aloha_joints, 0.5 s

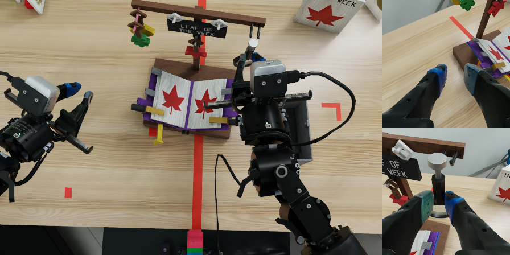R joints 5 21 -33 107 17 -28 -23, 380 -85 245, 96 12 -25, 12 -99 -1, 11. L joints -12 -77 47 102 -63 -7 -5, 326 193 215, 75 -49 -44, -55 -84 -1, 20. Camera 132 7 822, 22 0 -98, 1 -100 0
[-0.205, -1.342, 0.815, 1.775, -1.093, -0.122, -0.080, 0.21, 0.089, 0.373, -0.568, 1.861, 0.295, -0.487, -0.400, 0.12]

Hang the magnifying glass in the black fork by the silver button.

[-0.205, -1.342, 0.815, 1.775, -1.093, -0.122, -0.080, 0.21, 0.093, 0.377, -0.553, 1.859, 0.295, -0.473, -0.411, 0.00]
